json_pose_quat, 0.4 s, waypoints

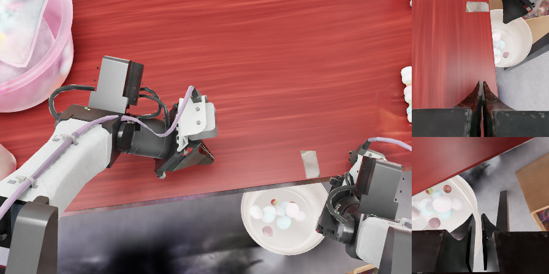R 191 -205 -64, 44 6 -89, -28 -94 -21, 8. L 260 3 76, 2 -88 -47, -99 -7 9, 0. Camera -8 -8 860, 36 2 -93, 1 -100 -2
{"right": {"position": [0.191, -0.205, -0.064], "rotation": [0.070, -0.959, 0.164, -0.219], "gripper": 0.008}, "left": {"position": [0.260, 0.003, 0.076], "rotation": [0.377, 0.642, -0.570, 0.347], "gripper": 0.000}}

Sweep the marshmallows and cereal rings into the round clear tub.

{"right": {"rotation": [0.070, -0.959, 0.164, -0.218], "gripper": 0.000}, "left": {"position": [0.267, 0.008, 0.103], "rotation": [0.363, 0.624, -0.578, 0.381]}}
